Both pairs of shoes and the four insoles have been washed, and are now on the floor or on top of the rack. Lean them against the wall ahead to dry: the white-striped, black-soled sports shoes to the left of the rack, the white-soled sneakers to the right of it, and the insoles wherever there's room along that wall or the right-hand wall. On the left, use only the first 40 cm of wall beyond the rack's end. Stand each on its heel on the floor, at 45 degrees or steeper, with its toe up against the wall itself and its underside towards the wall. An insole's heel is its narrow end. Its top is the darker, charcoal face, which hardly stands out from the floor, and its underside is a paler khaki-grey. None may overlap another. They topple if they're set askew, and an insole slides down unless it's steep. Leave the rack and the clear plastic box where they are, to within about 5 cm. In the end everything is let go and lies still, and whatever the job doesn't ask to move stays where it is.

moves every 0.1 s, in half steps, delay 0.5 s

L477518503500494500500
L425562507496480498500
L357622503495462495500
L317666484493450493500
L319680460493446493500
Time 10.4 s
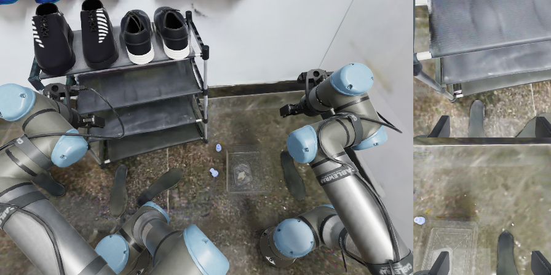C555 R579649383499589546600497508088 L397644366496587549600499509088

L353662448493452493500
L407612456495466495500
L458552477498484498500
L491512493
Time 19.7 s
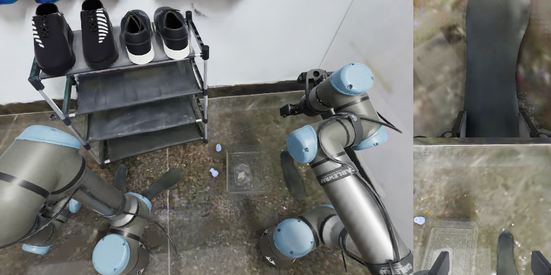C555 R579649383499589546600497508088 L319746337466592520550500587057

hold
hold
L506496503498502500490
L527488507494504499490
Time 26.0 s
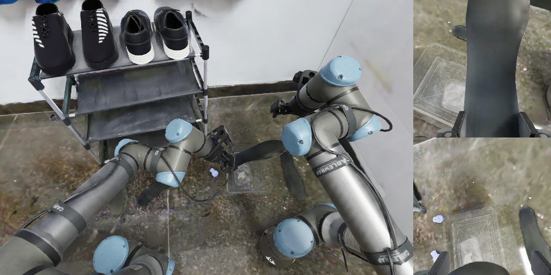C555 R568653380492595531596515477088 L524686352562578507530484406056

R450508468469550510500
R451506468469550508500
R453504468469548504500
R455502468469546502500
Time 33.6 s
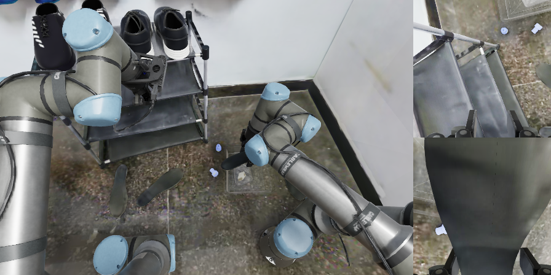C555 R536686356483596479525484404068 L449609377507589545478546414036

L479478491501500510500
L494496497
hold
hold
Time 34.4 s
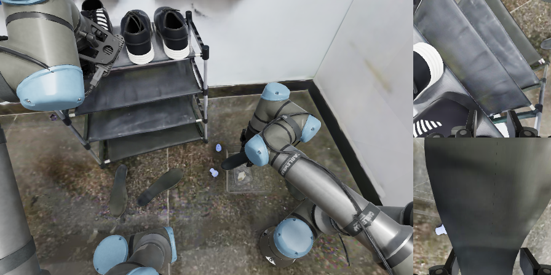C555 R536686356483596479525484404068 L426586371481583552459541419036

R525512596516500488490
R545520644523502479490
R570526688527502473490
R598532719530502465490
R632540742531502459490
R667548750528502453490
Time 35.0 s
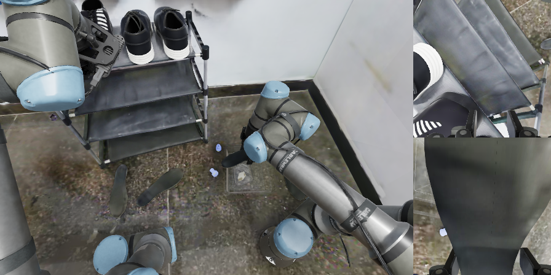C555 R537687363486598483524487404068 L426586371481583552459541419036

R702554746525504447490
R637538652514502463490
R654542640511504463490
R690550644509506457490
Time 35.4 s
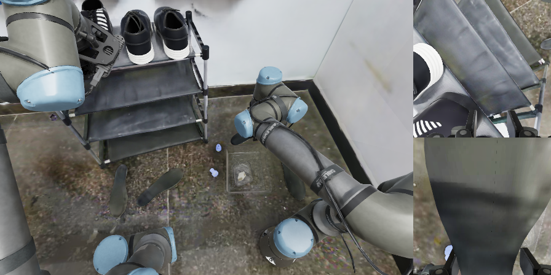C555 R554692401506600502522501402068 L426586371481583552459541419036

R668544623507506463490
R668544595503506462490
R689550585501508460490
R754568597498512447490
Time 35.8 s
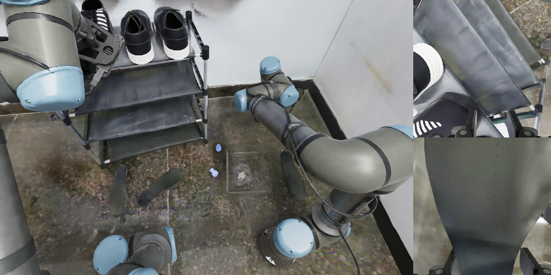C555 R582700435532594514522507403068 L426586371481583552459541419036

R724564561495512455490
R689556537492510463490
R639542517493508471490
R588528505496506481490
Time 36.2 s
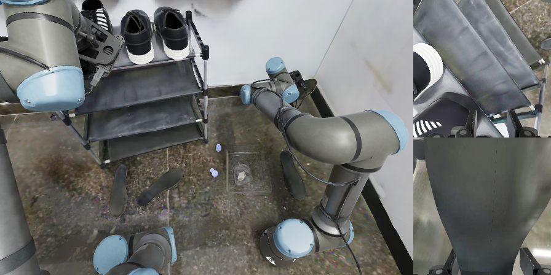C555 R618709458557581515519505402068 L426586371481583552459541419036

R536514500499504492490
R510506499
hold
hold
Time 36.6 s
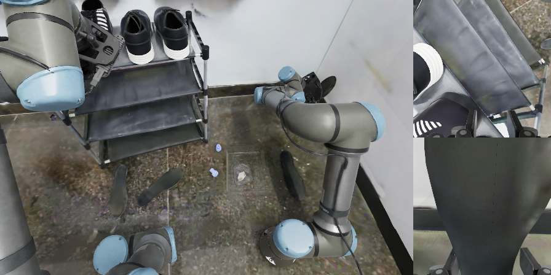C555 R654719467576564508512498401068 L426586371481583552459541419036

hold
hold
hold
hold
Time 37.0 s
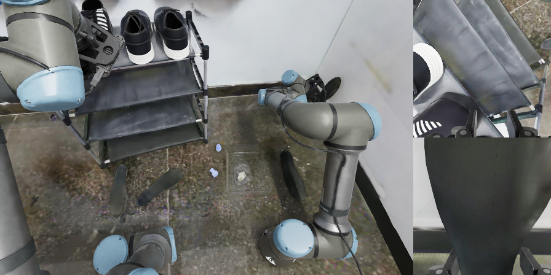C555 R659721467579562507511497401068 L426586371481583552459541419036

hold
R506504501
R510510501
R516514502
R516514502
R514514502
R512512501
R508508501
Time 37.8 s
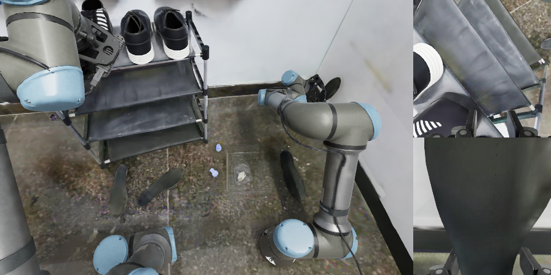C555 R660722467579561506511497401068 L426586371481583552459541419036

R504502500
R500500500500500500520
R500500500500500500520
R500500500500500500520
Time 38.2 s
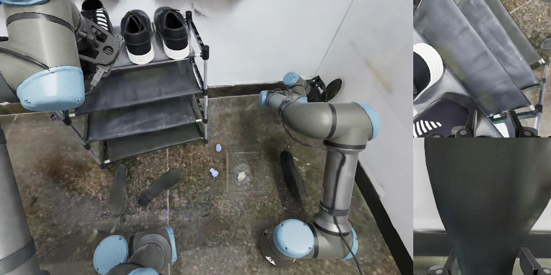C555 R662724467579561506511497401068 L426586371481583552459541419036

R500500502502500500514
R486490500
R472478499500500500500
R458466495
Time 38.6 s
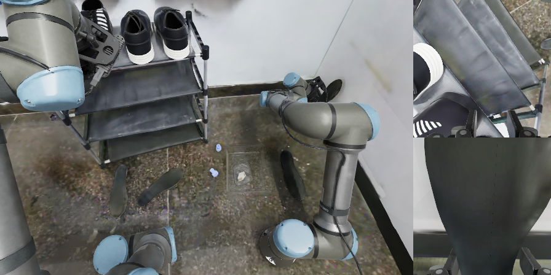C555 R663725467579561506511497401074 L426586371481583552459541419036

R456460497
R454460496
R454460496
R470472496
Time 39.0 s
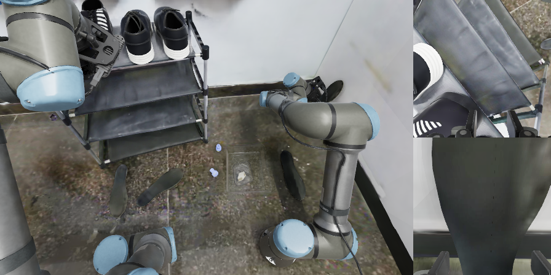C555 R661724467579561506510497401088 L426586371481583552459541419036

R488486499
R500496498
R500496500
R500496500
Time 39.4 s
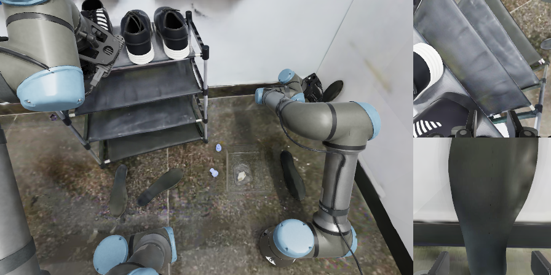C555 R653717467579561506510496401088 L426586371481583552459541419036

R500494500
R500496500
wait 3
R498500498502500502500
R495504491505504505500
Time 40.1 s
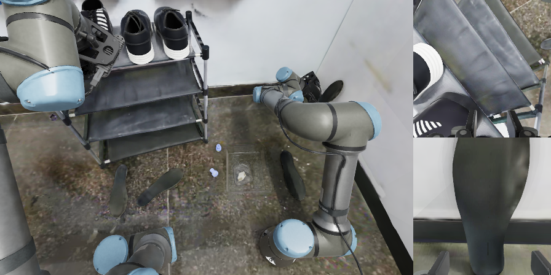C555 R651715467579561506511497401088 L426586371481583552459541419036

R490508481513508508500
R487514470519512512500
R481516459526516517500
R476520451530522522500
R471522440535526524500
R466526433539528527500
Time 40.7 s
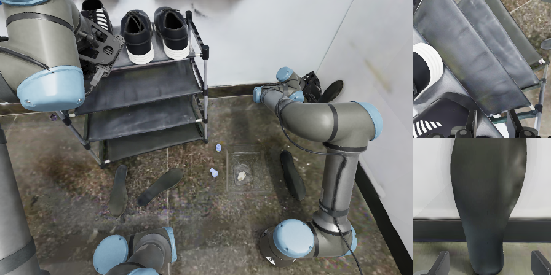C555 R650716465577563507508500400088 L426586371481583552459541419036

R459528425541532529500
R455530420542536533500
R450528413542538537500
R447528409542540539500
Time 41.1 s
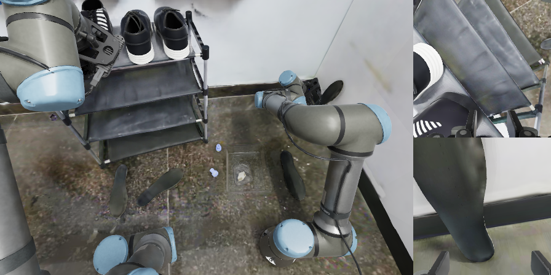C555 R646720457570571510495519402088 L426586371481583552459541419036

R443528402541542541500
R441528402539544543500
R440526398537544545500
R440524398533544544500
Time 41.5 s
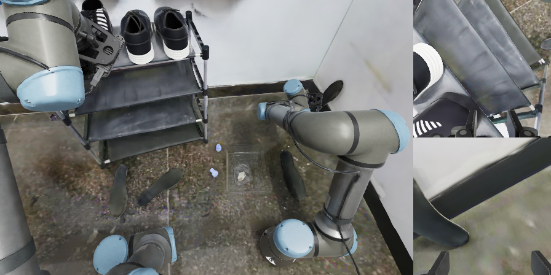C555 R638725442557580516468540414088 L426586371481583552459541419036

R440522396531542544500
R440522398529542544500
R440520400525540543500
R443516404521538543500
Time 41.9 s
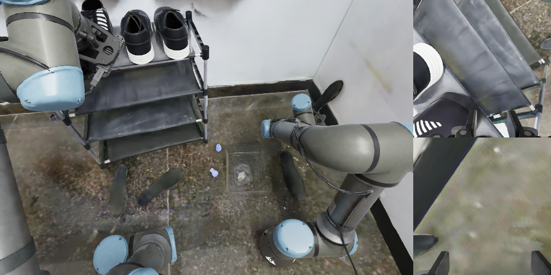C555 R627730424540589524435546439088 L426586371481583552459541419036

R444514411517532540500
R450512417514530536500
R457510426512526532500
R464508435509522529500
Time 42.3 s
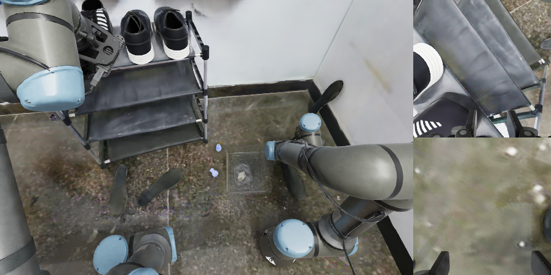C555 R616734405522592533411533468088 L426586371481583552459541419036

R470506448507518523500
R479504461504514517500
R487502478503508510500
R493502491
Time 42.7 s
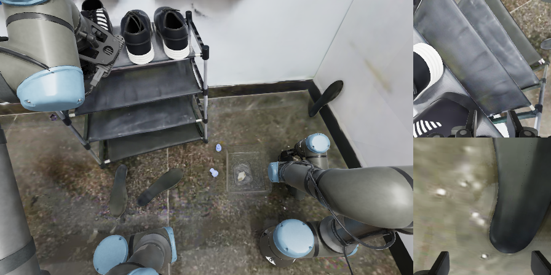C555 R607736389507592539401512489088 L426586371481583552459541419036

hold
hold
hold
hold
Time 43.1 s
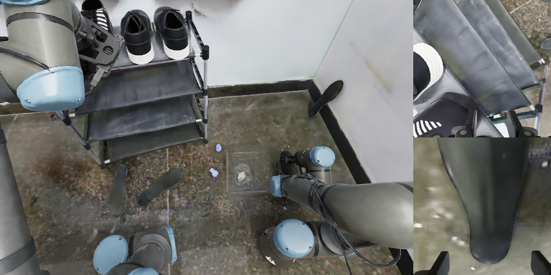C555 R603737381500591542400501498088 L426586371481583552459541419036

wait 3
R500508500
R502528502
R503554504
R506568501
R504566497
R503546494
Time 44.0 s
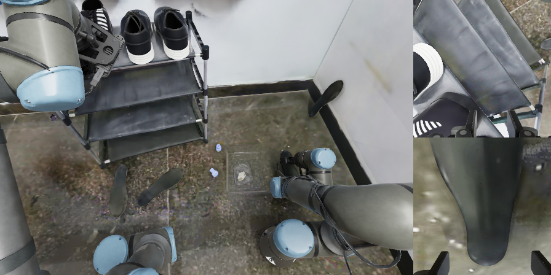C555 R602737381499591542400500499088 L426586371481583552459541419036

R502522496
R502504498
hold
hold
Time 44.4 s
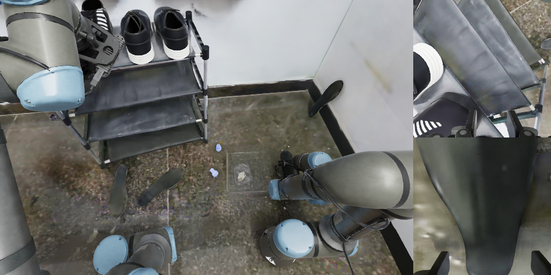C555 R603748381499591542400500499088 L426586371481583552459541419036

hold
R500500500
hold
hold
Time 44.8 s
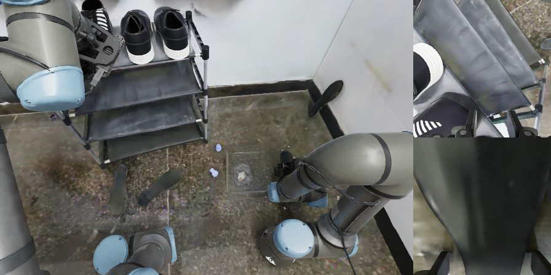C555 R603750381499591542400500499088 L426586371481583552459541419036

R500502500
hold
hold
R500502500
hold
hold
R500502500
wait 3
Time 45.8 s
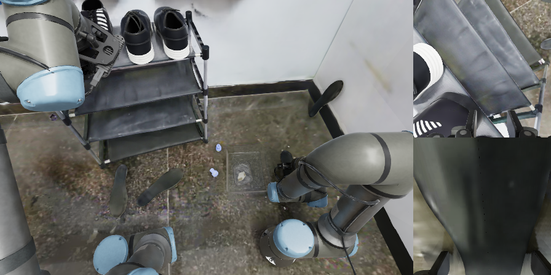C555 R603751381499591542400500499088 L426586371481583552459541419036

hold
hold
R500498500
R500496500
